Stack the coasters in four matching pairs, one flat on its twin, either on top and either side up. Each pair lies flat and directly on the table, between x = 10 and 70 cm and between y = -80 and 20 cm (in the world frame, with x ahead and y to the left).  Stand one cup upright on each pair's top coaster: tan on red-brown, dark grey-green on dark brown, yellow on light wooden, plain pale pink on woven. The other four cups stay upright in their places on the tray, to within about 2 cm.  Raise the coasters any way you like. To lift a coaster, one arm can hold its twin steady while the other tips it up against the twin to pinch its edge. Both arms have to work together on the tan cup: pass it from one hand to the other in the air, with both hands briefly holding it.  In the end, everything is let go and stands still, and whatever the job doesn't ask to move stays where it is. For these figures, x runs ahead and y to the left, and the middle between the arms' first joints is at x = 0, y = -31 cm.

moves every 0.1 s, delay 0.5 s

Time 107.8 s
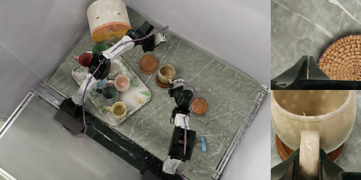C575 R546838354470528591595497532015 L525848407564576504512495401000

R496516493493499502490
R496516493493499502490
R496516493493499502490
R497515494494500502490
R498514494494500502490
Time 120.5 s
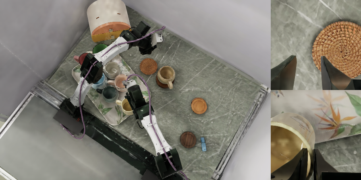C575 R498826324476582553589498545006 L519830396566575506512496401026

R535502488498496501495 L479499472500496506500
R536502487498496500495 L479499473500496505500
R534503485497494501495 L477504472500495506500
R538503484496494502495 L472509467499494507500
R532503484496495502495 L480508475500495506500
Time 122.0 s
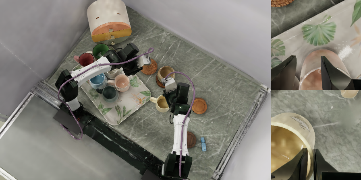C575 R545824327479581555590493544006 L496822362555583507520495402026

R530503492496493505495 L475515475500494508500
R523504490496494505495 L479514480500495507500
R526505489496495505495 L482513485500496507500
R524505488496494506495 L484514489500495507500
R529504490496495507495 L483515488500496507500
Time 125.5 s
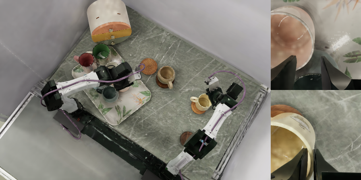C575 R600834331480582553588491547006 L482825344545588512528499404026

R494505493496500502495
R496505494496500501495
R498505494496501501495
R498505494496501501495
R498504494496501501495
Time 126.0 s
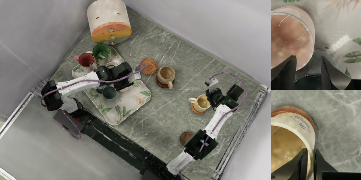C575 R598835330474580554587495549006 L482825344546588512528499404026

R499504494497501500495
R499504494497501500495
R500504495497501500495
R502502498
R503501500
R504501500
R504501500
R503501500
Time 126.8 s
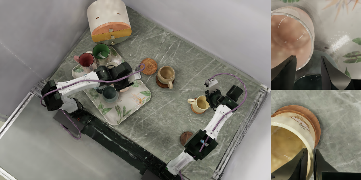C575 R597835328472581552587498549006 L482825344546588512528499404026

R503501501
R503500501
R503500501
R503500501
R503500501
R502500502
R502500502
R502500503
R502500503
R502500503501500499522 L501508499
R502500502501500499522 L502516499
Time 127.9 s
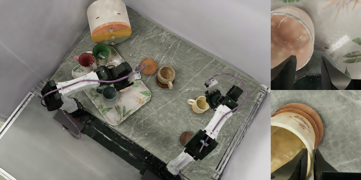C575 R597835328472581551587499549006 L482825344546588512528499404026

R501499503502499499520 L502524498
R500494507505499500500 L502528498
R499482508506499500500 L503526499
R498473507506499500500 L504524499
R498461507505499500500 L505522500
R497451506505499500500 L505521500
R492453503505499501500 L504515500
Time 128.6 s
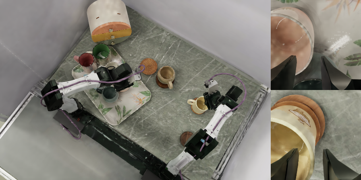C575 R598838326474584547588501548027 L482830343545589512528498404026

R485462498503499502500 L503509499
R470474492502499502500 L503503499
R458473491504500500500 L502502499
R449472490506500498500 L500502498500500500473
R450471493509501495500 L500503497500500501473
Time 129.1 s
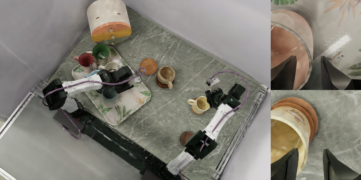C575 R600827328477583551588496548027 L482839343545589512528498404026

R456474496510502493500 L499503497500500501483
R473481500509502494500 L499502498500500501495
R475485501508503494500 L499502499499500501495
R473486500508503495500 L498502499499500501495
R463488495508503495500 L498502499
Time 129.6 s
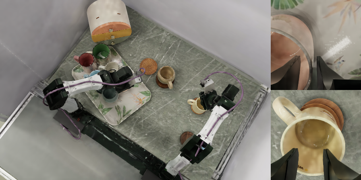C575 R584824322473584548587500549027 L483839344547588512528499404005

R469484498508502495500 L498502499
R470481500509503494500 L499498499
R470483500509504495500 L499493499
R463488495508504495500 L499489499
R469487497508503496500 L498488499
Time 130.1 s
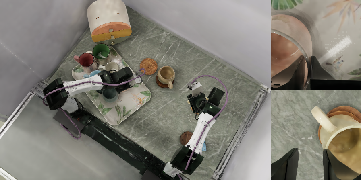C575 R570823318477584550588496548027 L483839344546588512527499404005

R471485498509504496500 L499481499
R471485499509505496500 L500473500
R463489496508505496500 L502465501
R469488498507503497500 L504466502502500497495
R475487499508505497500 L505464503502500496495
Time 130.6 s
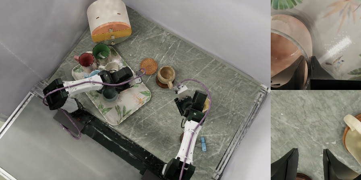C575 R555820314481583552587489548027 L483839343546588512528499404005

R480488500508506497500 L504464503502500496495
R479491498507505497500 L505460504503500496495
R478489499507503498500 L505461504503500495495
R485489501508504498500 L505464504503500495495
R489490502507504499500 L504468504503500495495
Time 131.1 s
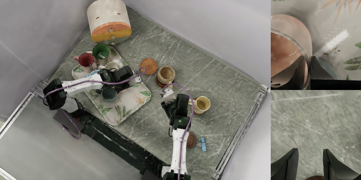C575 R542818312485582555587484547027 L481835342542590510528497404005

R491491503507504499500 L504468505504500495495
R491490504507503499500 L505469505504501494495
R492490503507503499500 L506469505504501494495
R491490503507502500500 L506469505504501494495
R492490503507502500500 L506468505504501494495
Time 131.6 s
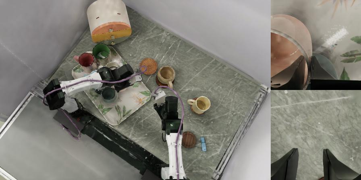C575 R534818309489582557587481545027 L481829342541591509528497404006

R493491504507502500500 L507470505504501493495
R496492504507502500500 L506473505504501493495
R498492505507502500500 L506476505504501494495
R500491505507501501500 L506476505504501494495
R499490506507501501500 L506476506505500494495
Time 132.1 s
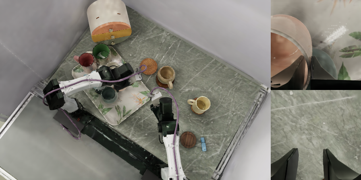C575 R531817308491581557588479543027 L481826342541591509528496404006

R499490506507500501500 L507476506505500493495
R499491505506500501500 L507478506505500493495
R499495504504500500500 L504484504504500495495
R499498503 L501491503503500497495
L500498502
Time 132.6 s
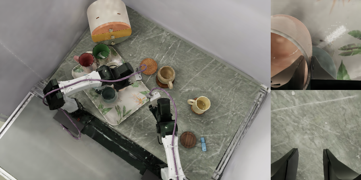C575 R530817308492581558588479542027 L481825342540591508528496404006

L500502501
L500502501
R500502500 L500502501
L500502501
R500502500 L500502501
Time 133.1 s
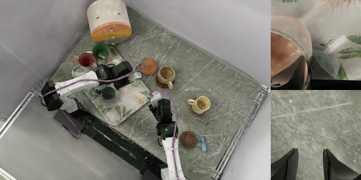C575 R530815309492577563588477541027 L483819343546588511528497404006

L500502501
L500502501
L500502500
L500502500
L500502500
L500502500
L500502500
L500502500
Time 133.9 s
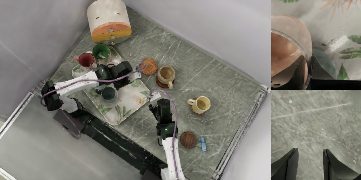C575 R530815309492578563588477541027 L483819343546588512528498404006

L500502500
L499502500
L499502500
L506497505
L513492510
L525488519
